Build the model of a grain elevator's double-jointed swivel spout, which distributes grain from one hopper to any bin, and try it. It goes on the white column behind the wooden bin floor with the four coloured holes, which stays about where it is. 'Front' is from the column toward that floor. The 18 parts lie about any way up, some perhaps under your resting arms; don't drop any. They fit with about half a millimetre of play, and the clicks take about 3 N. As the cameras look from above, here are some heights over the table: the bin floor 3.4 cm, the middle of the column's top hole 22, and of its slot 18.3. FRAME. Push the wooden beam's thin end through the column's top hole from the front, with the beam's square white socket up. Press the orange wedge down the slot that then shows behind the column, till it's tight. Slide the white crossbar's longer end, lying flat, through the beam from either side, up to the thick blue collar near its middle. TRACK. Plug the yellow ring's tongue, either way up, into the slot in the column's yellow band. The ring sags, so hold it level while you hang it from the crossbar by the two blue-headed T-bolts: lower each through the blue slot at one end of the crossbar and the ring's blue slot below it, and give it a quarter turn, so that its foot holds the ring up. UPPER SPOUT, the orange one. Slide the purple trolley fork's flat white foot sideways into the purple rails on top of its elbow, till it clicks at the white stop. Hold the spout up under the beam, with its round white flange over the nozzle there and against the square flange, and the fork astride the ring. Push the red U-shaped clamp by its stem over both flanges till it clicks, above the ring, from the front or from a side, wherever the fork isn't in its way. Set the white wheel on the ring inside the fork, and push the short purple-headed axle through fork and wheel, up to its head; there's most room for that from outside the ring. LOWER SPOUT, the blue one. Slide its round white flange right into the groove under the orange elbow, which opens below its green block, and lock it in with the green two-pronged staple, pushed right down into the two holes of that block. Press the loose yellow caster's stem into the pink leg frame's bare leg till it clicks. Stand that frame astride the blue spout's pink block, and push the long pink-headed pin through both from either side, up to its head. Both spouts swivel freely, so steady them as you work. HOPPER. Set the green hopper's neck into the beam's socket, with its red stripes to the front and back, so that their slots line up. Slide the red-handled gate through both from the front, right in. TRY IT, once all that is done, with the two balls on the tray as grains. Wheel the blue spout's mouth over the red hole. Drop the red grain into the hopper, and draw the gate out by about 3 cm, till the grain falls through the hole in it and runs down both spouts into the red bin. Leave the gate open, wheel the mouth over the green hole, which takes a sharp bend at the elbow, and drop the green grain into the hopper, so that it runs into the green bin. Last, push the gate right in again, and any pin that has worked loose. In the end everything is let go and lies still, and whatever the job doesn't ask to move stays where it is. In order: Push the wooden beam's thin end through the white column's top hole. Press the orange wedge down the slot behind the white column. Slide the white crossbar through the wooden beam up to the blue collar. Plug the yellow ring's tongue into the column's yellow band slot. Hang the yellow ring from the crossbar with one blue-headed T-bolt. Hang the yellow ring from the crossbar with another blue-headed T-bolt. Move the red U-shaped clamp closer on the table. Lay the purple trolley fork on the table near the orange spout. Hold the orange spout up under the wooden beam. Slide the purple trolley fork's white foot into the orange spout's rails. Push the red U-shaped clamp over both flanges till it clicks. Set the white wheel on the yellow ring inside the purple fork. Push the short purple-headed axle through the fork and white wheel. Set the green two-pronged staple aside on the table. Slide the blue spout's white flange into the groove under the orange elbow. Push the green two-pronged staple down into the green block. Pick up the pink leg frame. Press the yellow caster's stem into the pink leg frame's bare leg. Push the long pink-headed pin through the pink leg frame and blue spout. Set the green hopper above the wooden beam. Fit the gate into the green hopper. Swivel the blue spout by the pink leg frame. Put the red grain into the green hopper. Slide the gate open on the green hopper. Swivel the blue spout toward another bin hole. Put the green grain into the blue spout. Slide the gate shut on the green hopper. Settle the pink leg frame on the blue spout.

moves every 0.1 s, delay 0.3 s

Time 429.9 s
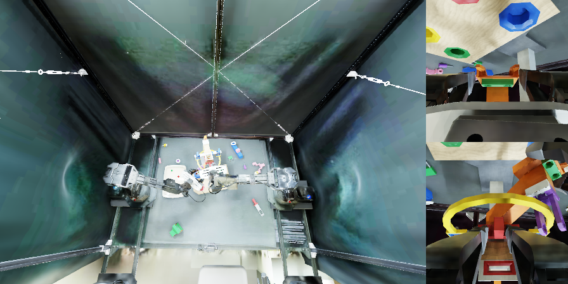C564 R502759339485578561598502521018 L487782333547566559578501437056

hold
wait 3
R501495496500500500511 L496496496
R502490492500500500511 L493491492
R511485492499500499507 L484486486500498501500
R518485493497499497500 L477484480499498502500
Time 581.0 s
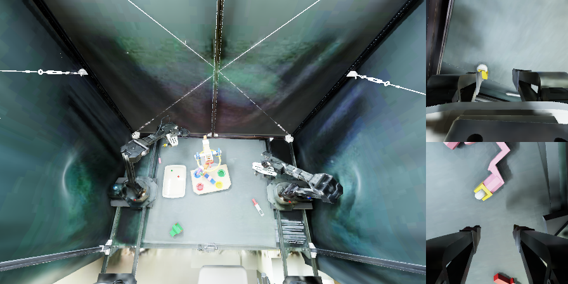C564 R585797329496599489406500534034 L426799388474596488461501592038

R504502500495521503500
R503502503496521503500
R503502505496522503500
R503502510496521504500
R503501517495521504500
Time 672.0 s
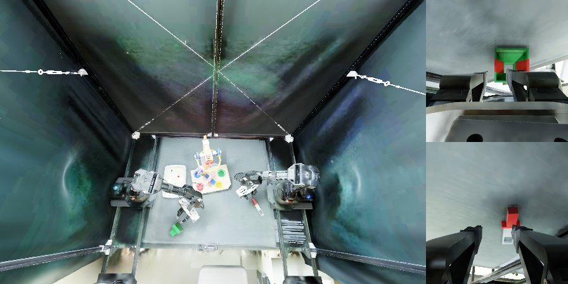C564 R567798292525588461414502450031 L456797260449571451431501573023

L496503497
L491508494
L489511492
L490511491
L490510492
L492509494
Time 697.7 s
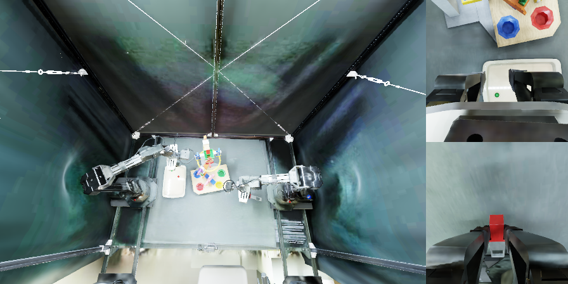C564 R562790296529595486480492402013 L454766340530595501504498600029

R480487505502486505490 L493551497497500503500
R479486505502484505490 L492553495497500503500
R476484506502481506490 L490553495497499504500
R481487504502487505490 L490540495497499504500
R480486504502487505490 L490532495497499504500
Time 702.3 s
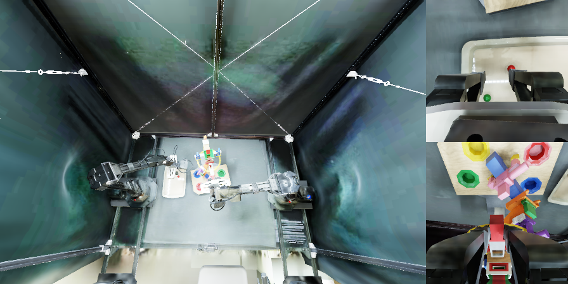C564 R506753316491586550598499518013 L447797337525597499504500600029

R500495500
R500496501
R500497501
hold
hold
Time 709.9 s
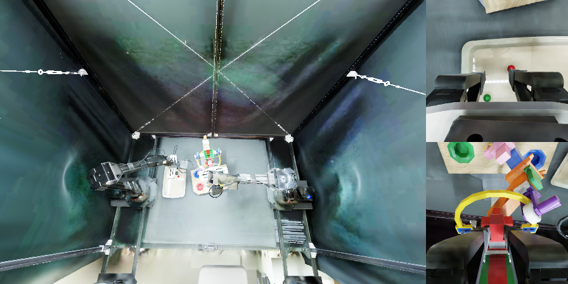C564 R503750332489586550598501520013 L447797337525597499504500600029

R499499506
R498499506
R498499507
R499500506
R499500505
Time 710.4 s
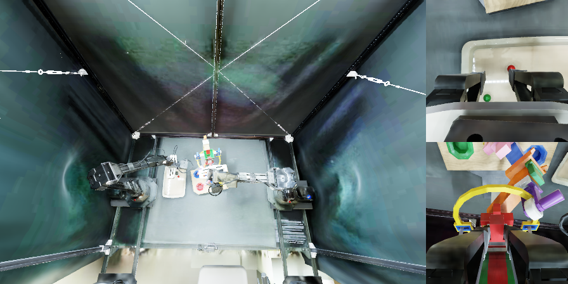C564 R503750334489586550598501520013 L447797337525597499504500600029

R499499506
R498500506
R499499505
R499500504
R499501504
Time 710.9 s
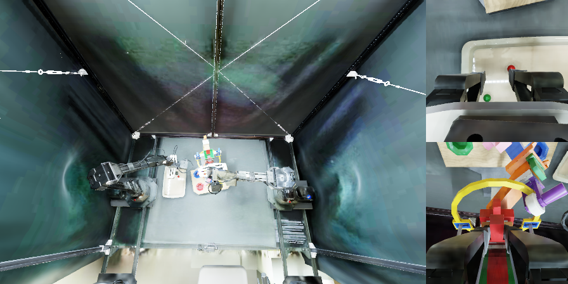C564 R502750336489586550598501520013 L447797337525597499504500600029

R499500505
R499500504
R499499503
R500499503
R500500503
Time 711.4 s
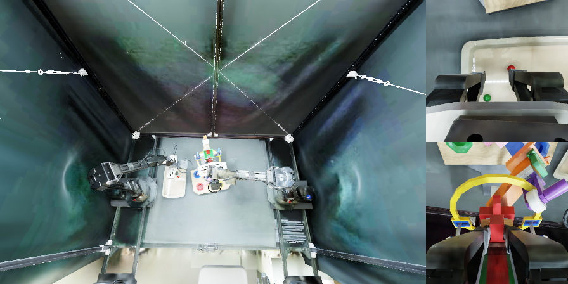C564 R502750338489586550598501520013 L447797337525597499504500600029

R500500503
R500500503
R500500503
R500499503
R500500503
R500500503
R500500502
R500500502
R500500502
R500500502
R500500502
R500500500
R500500500
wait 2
R500499500500500500514
R501499500500500500510
R501498498500500500507
R500497492
R499498491
R499497491
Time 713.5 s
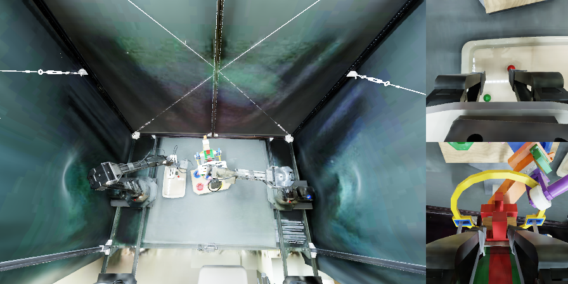C564 R502750340490586550598500519022 L447797337525597499504500600029

R500497491
R499497491
R499497493
R500498494
R500498496
R501497498
R501498499
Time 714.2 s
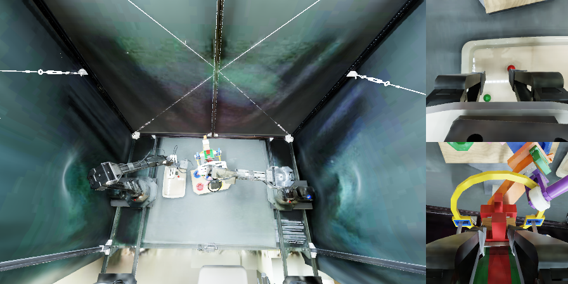C564 R502750339490586550598500520022 L447797337525597499504500600029

R501499499
hold
hold
hold
hold
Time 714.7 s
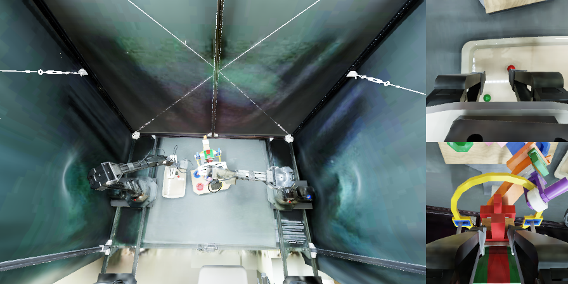C564 R502750338489586550598500520022 L447797337525597499504500600029

hold
R501495496500500500510
R501489492500500500510
R501486481503498501506
R499485471505495503500
R499491463508491504500
R500501460510489503500
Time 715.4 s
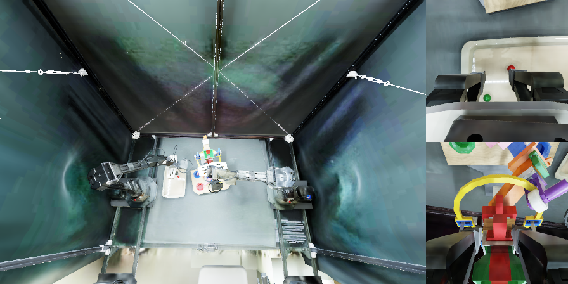C564 R503749336490586550598500520031 L447797337525597499504500600029

R500504469509491503500
R499510476509489504500
R499515483511486505500
R498520486511482505500
R498524487511480505500
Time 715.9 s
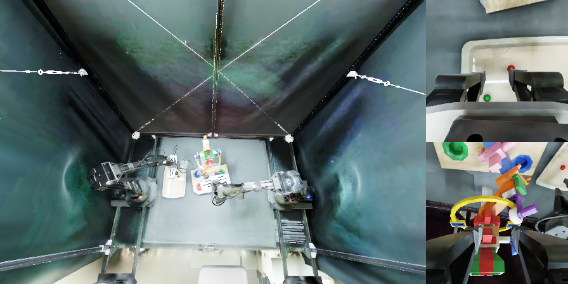C564 R503746320478579557595502533031 L447797337525597499504500600029

R499531498509479504500
R499536508507479503500
R499526509504486501500
R503524512502489500500
R505525512502490499500
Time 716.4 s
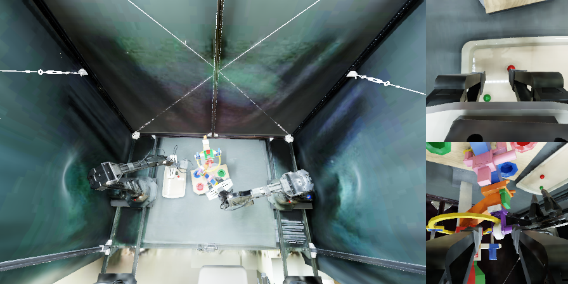C564 R503756315456568558582504558031 L447797337525597499504500600029

R505525510502490499500
R504523510501491498500
R503518508501493498500
R503515507501495498500
R504515505501496498500
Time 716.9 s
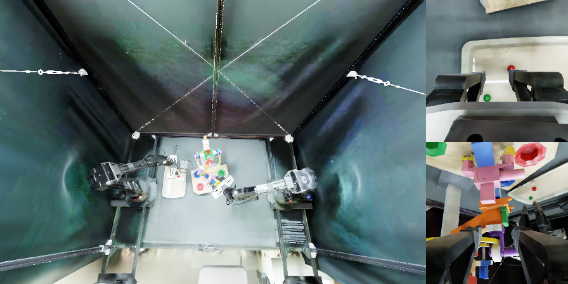C564 R504766318445566551570504571031 L447797337525597499504500600029

R504512504501496498500
R504512505501497498500
R504512505501497498500
R503511505501497498500
R503511504501497498500
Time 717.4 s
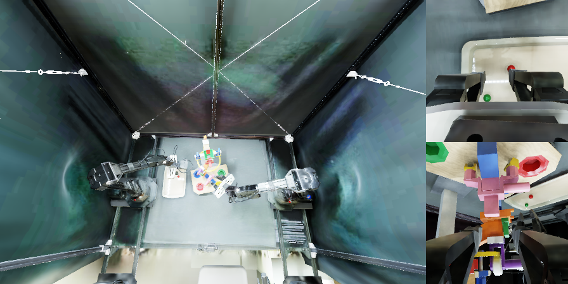C564 R505770319442567546565504576031 L447797337525597499504500600029

R503509505
R502507505
R501506504
R501506505
R500505504
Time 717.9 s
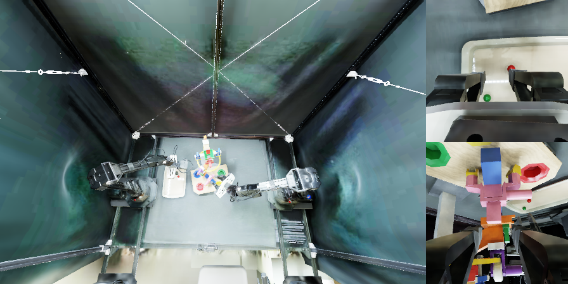C564 R506772320440567544562504579031 L447797337525597499504500600029

R501506504
R501506503
R500505502
R500505501
R500503500
R500502500
hold
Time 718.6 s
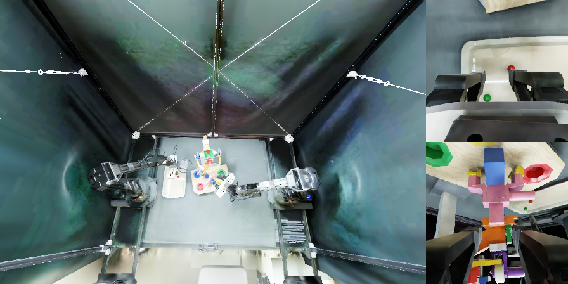C564 R506773320440567544562503579031 L447797337525597499504500600029

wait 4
R499502501
R498504502
R496505502
R496505503
R496503504
R496503503
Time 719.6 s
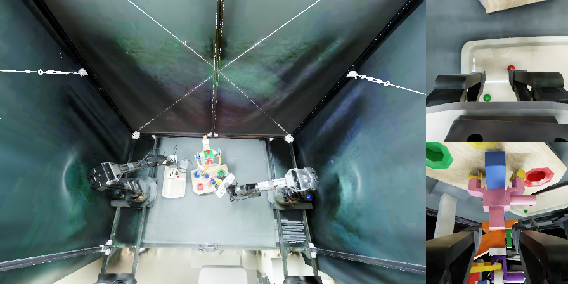C564 R506775321441568544561501579031 L447797337525597499504500600029

R495502503
R494502504
R494502503
R493500504
R492499503
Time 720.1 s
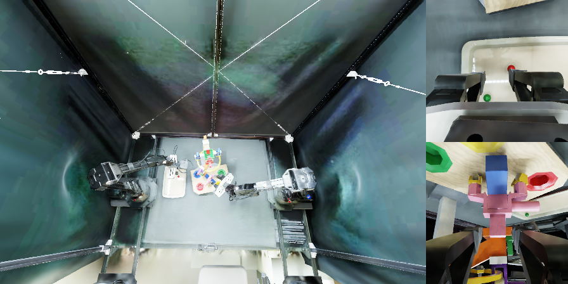C564 R505778322442568544561501579031 L447797337525597499504500600029

R492499504
R491498504
R491496504
R490496503
R490496503
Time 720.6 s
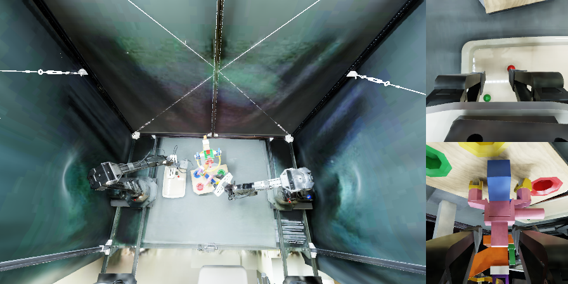C564 R504781323442569544561500579031 L447797337525597499504500600029

R491495502
R493496502
R494495502
R495495502
R496495502
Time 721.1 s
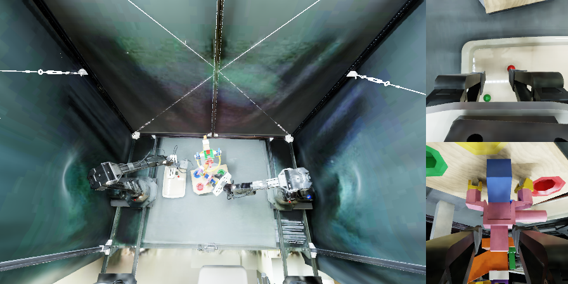C564 R502782324442568544561500579031 L447797337525597499504500600029

R496495502
R495495501
R497496501
R498496501
R499497499
hold
R499497499
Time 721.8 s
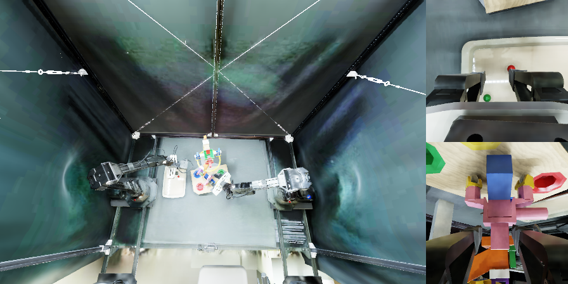C564 R502781325441568545561501579032 L447797337525597499504500600029

R499498500
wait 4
R500500500499500500468
R500499499499500500468
R500499501500500500482
R500499500500500500482
R500499500500500500482
hold
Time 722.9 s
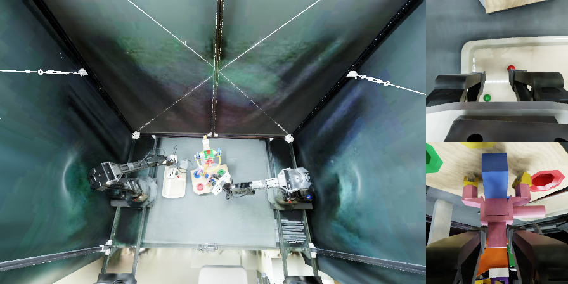C564 R501781325441568544562502579019 L447797337525597499504500600029

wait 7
R499499499500502500490
R498499498499504500490
R497501496499507500490
R496502496499510499490
R496503496500511499490
R495504496500512499490
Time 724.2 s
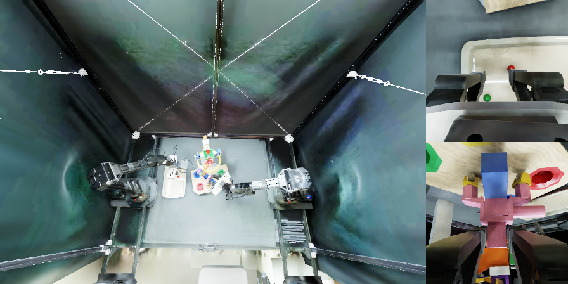C564 R501780324442568545564503577019 L447797337525597499504500600029

R496503497500510500490
R496503497500510500490
R496504497500511499490
R496504497500509499490
R496504498500510500490
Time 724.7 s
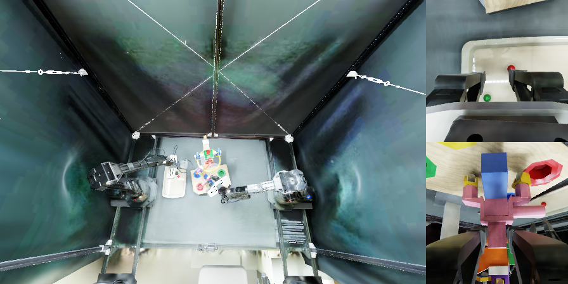C564 R499780323450568553575503566019 L447797337525597499504500600029

R495503498500511500490
R496503498500509500490
R496503498500510500490
R496503497500511500490
R496503498500510499490
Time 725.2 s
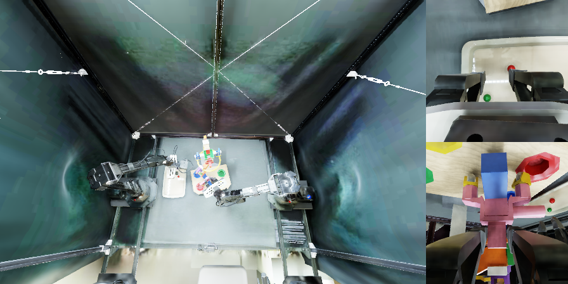C564 R497780322458568560584503555019 L447797337525597499504500600029

R496503499500510499490
R496503498499511500490
R497503498500510500490
R497503499500510500490
R496503499500511500490
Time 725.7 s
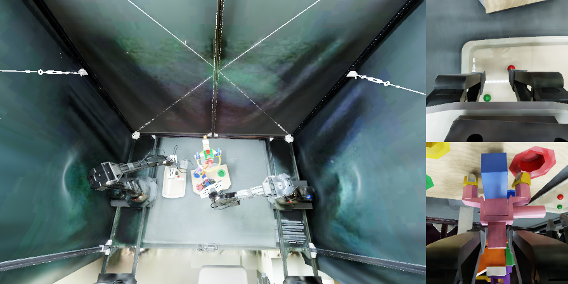C564 R495780321468568565591503542019 L447797337525597499504500600029

R497502499500510500490
R496503499500510500490
R496502499500511500490
R496502498500510500490
R496501499500510500490
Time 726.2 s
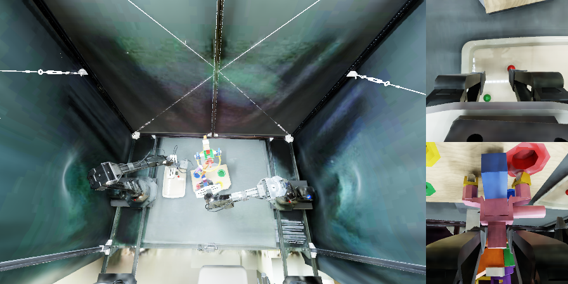C564 R493780320477569569596503529019 L447797337525597499504500600029

R495501499500511500490
R496501500501510500490
R496501500501510500490
R496501500500511500490
R497502500500509500490
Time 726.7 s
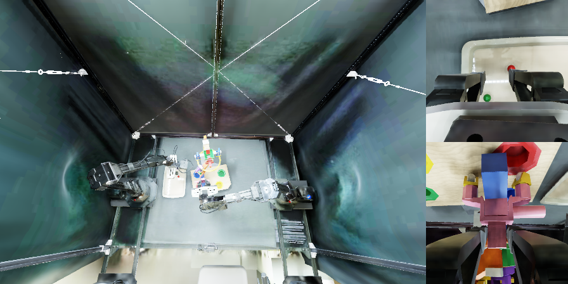C564 R491781320488569572599503514019 L447797337525597499504500600029

R496500501500510500490
R495500501500511500490
R496501502500510500490
R497501502500508500490
R499500501500505501490
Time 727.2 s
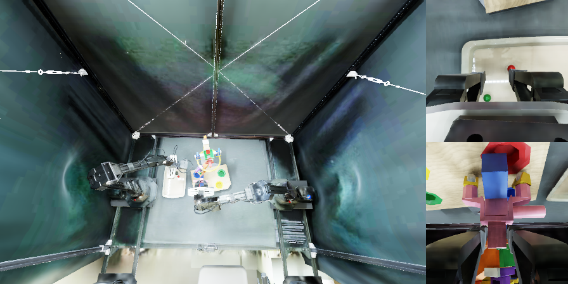C564 R489781320498569573600502500019 L447797337525597499504500600029

hold
hold
hold
hold
hold
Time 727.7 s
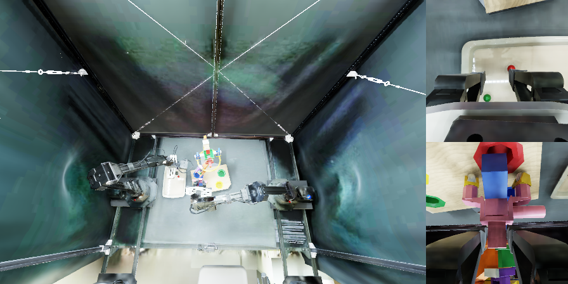C564 R488781320504569572600502493019 L447797337525597499504500600029

hold
hold
R500500500500500500514
R500500499499500500512
R500500499499500500509
hold
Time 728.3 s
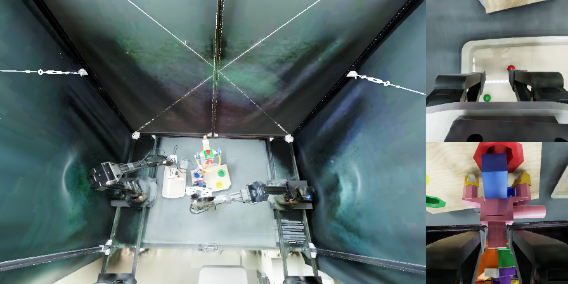C564 R488781320504569572600503492020 L447797337525597499504500600029

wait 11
L498500496
L496499492
L494500488
L494500487500500499500
L495500489
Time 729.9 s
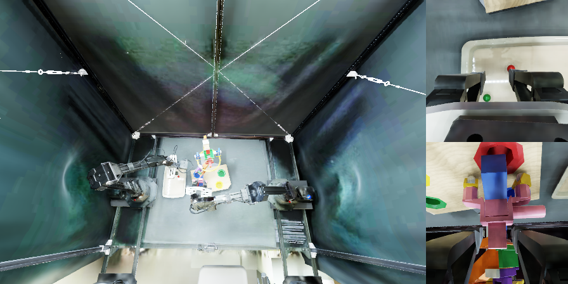C564 R488781320505569572600503491029 L446797337525597499504500600029

L496500490
L497501493
L498504495
L499506496
L500507496
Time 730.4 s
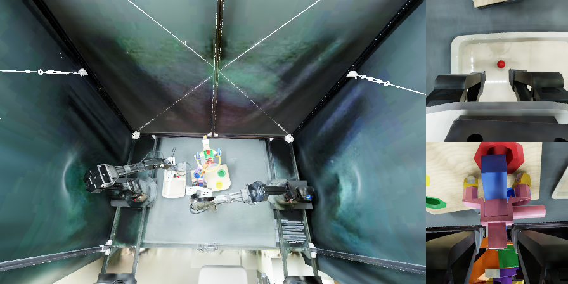C564 R488781320504569572600503491029 L444797332526597499503500600029

L500506496
L499504497
L499503497
L499503497
L499502497
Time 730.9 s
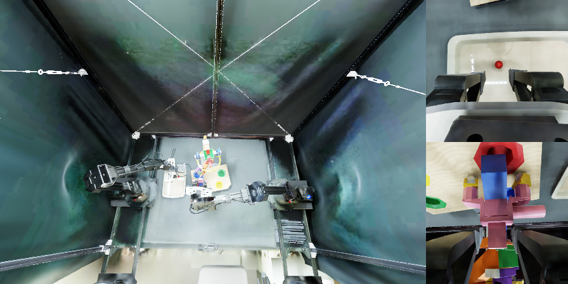C564 R488781320504569572600503491029 L444799332527596499503500600029

L498503498
L499502498
hold
hold
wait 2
L502503500500499500500
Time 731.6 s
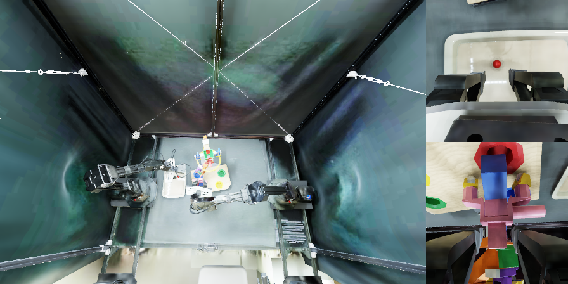C564 R488781320504569572600503491029 L444799331526597499504500600029

L502506500
L502507500
L502507500
L502507500
L502507500
L502507500
L502507499
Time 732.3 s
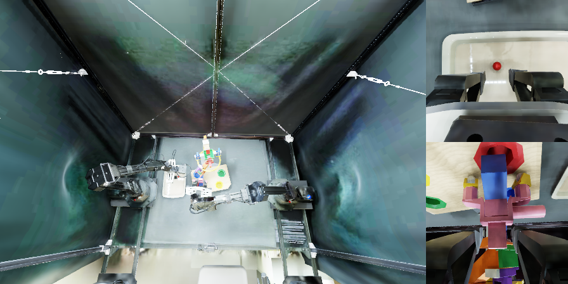C564 R488781320504569572600503491029 L445802331526597499502500600029

L502507500
L502507500
L502507500
L501507500
L501506500
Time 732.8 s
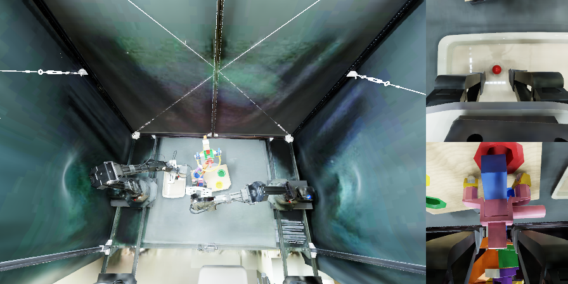C564 R488781320504569572600503491029 L446805331526597499502501600029

L501505500
L501504500
hold
hold
hold
